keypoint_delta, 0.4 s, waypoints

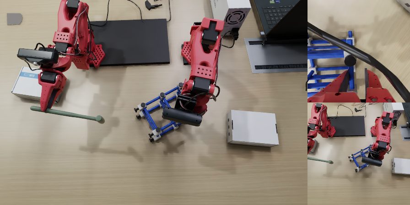R -262 449 159, -15 9 -98, -11 99 11, 11. L 95 538 156, -2 99 -11, 48 -8 -87, 23. Camera 616, 0 94 35, 100 0 0

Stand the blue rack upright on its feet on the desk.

R500500500499511501501489499 L493463512491496485504501500
